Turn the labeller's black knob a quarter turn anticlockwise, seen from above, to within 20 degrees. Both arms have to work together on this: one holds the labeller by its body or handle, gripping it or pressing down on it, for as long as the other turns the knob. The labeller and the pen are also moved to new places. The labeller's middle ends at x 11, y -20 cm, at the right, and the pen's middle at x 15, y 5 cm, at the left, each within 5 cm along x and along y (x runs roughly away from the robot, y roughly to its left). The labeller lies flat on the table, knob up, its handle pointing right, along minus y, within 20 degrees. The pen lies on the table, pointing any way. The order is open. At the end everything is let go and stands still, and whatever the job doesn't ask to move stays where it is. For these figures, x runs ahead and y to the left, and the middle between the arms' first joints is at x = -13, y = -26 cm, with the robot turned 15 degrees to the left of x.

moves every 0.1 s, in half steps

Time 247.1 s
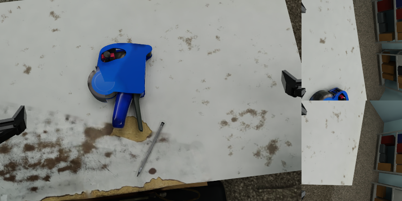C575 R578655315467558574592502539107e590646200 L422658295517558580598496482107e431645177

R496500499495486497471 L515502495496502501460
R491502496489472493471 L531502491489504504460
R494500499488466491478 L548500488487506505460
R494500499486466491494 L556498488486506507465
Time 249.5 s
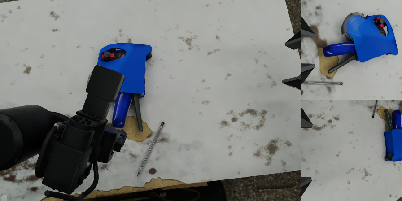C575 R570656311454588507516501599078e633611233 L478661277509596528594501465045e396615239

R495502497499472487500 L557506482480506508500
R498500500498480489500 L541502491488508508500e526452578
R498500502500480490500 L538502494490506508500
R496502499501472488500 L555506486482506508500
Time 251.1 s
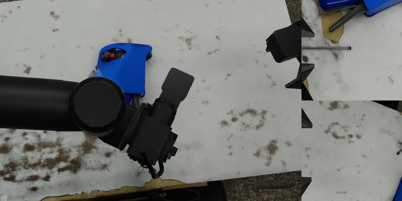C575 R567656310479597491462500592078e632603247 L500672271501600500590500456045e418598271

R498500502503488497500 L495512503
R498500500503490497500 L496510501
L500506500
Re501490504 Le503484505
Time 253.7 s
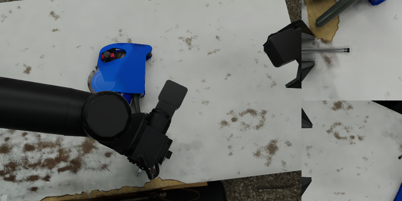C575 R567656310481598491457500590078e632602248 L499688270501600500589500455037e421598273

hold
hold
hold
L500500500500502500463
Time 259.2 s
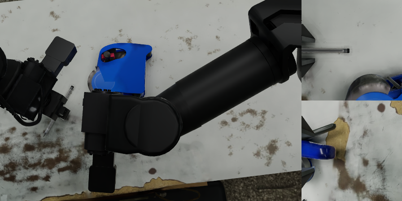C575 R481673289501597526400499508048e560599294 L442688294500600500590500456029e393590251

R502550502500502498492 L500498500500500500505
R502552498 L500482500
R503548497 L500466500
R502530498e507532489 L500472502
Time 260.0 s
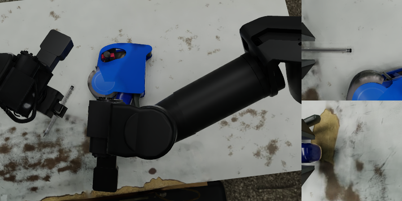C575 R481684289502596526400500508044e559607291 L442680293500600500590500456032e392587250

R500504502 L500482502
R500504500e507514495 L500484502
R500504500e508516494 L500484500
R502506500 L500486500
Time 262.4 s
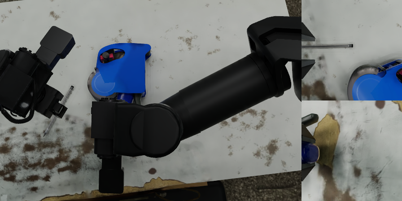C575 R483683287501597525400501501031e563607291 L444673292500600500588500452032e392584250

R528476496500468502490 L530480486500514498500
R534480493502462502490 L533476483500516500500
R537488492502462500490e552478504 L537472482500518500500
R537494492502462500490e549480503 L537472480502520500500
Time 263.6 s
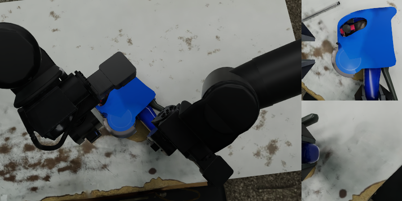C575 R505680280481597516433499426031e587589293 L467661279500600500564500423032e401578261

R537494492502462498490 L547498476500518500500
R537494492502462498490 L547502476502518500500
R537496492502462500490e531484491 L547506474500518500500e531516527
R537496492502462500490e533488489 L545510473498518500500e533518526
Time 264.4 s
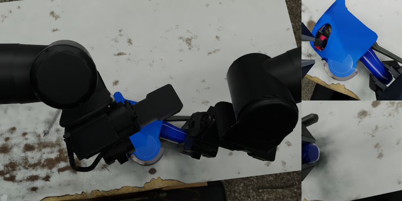C575 R519682276475597506476500403031e597583290 L482662271500600500547500412032e412581270

R511508496500484500490 L514504493
R513510495500484500490 L512504492500504500500
R511508496502488500490 L510504492
R507504495500492500490 L508504494500504500500
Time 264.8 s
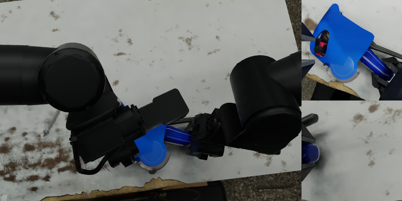C575 R522684275475597504486500401031e598583289 L484662270500600500545500411032e414581271

R503504497 L508504494
R502506498500496502490 L508504494500504500500
R502510498500494502490 L510504494
R503508497 L507504495
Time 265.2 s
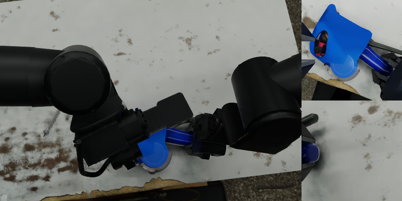C575 R522685276474596503489500401031e598583289 L486663269500600501543500410032e415581272

R501504494 L505502497
R501502494 L502502498
R501502496
R501502496
R501502494
R501502496
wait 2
L498518502
L497532503
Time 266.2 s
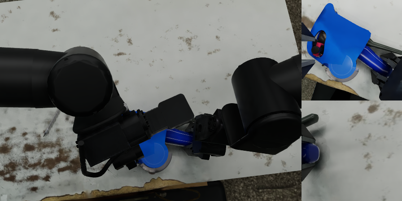C575 R522685275474596503489500401031e598583289 L486665269500600501543501410032e415583272

L496532499
L496520499
L496516499
L496516501
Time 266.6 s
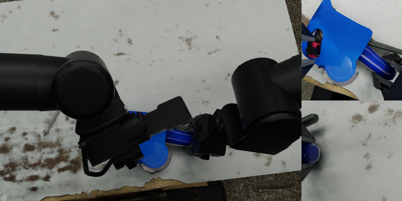C575 R522685275474596503490500401031e598583289 L486669269501600501543501410032e415586272

L496516499
L498514500
L498512502
L498512502
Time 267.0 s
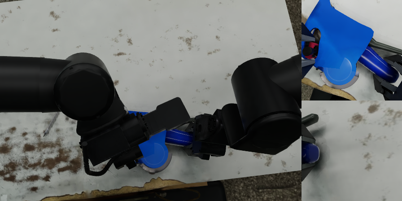C575 R522685275474596503490500401031e598583289 L486672269500600501543500410032e415588272

L496512499
L496508499
hold
hold
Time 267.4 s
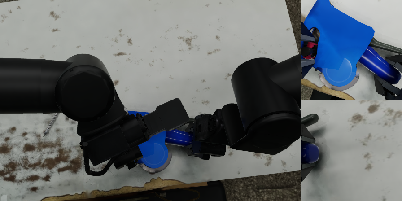C575 R522685275474596503490500401031e598583289 L485673269500600500543500410032e415589272

hold
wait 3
L500500500500502500468
L500500500500502500468
L502500500500500500480
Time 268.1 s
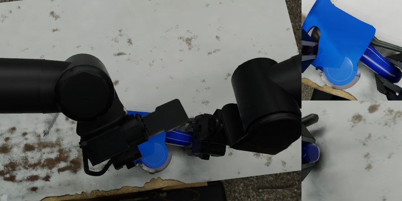C575 R522685275474596503490500401031e598583289 L485673269500600500542499409016e415589272

L501500504500500500485
L500500502500500500485
L500500502502500500485
hold
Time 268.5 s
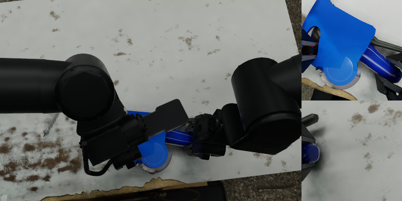C575 R522685275474596503489500401031e598583289 L485673269500600500542500409016e415589272

hold
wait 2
L500500502500472500490
L500500502500444500490
L500500502500420500490
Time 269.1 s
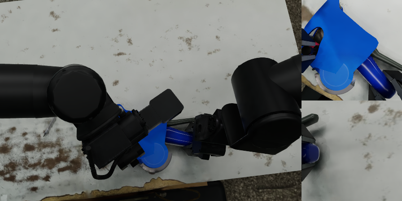C575 R522685275474596503489500401031e598583289 L485673269500600500565500424016e412591269

L500500500500406500490
L500500500500400498490
L498500498498398498490
L498500498498398498490
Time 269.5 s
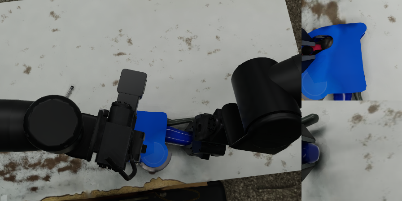C575 R522685276474596503489500401032e598583289 L485673269500600500599500488016e404597261

L499500496498400500490
L501500494498420500490e504528493
L501500494498440498490e511514505
L501500496500470500490
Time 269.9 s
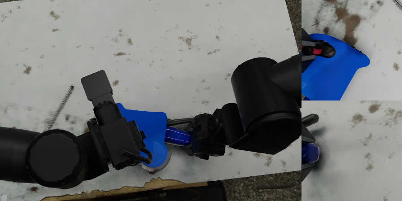C575 R522685275473596503489500401032e598583289 L485673270500600500591500541016e403603259

L501500496500492500490
L501500496
hold
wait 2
R502500498500500498514 L500500498498500500517
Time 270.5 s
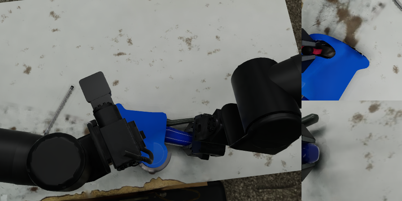C575 R522686275474596503489500401032e598583289 L485673269500600500591500542017e404604259

R502500498500500498512 L500500498498500500517
R500500502500500500510 L500500500500500500514
R491496510
R493496511
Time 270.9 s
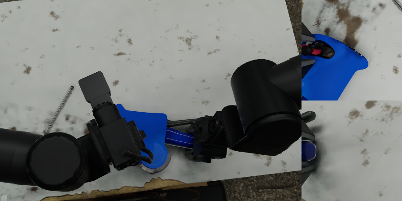C575 R523686274475597501490499400042e598584289 L485673269500600500590500543031e404603259

R496496507
R497498505
R499498504
hold
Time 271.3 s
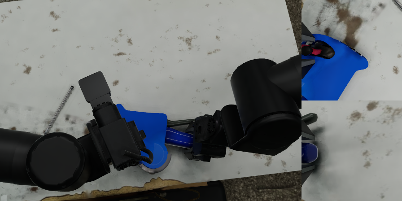C575 R523686274474597502490499401042e598583289 L485673269500600500590500543031e404603259

R504486501 L500486498
R506472499 L500470500
R515444499 L502444502
R521424499 L501430504e496444518
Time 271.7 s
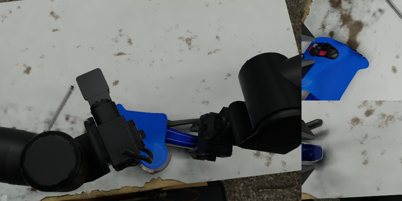C575 R525678274475597502489499401042e601578288 L485666268499600498590501543031e403600260

R518418500 L503432507e498436520
R516424502 L500442510
R510456502 L501468504
R503486503 L502488502
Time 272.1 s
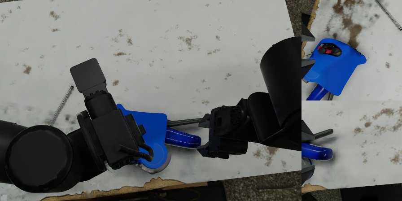C575 R528666275474597503489500401042e607571284 L485657269500600500591500542031e403593262

hold
hold
hold
hold
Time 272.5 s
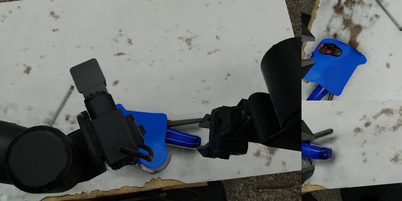C575 R528666274474597503489500401042e607571284 L485657269500600500591500542031e403593262

hold
hold
hold
hold
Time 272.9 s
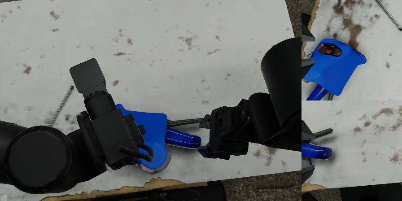C575 R528666274474597502490500401042e607571284 L485657269500600500591500542031e403593262

hold
hold
hold
hold
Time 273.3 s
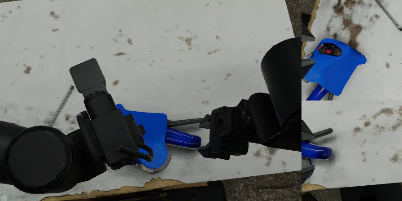C575 R528666274474597502490500401042e607571284 L485657269500600500591500542031e403593262

done
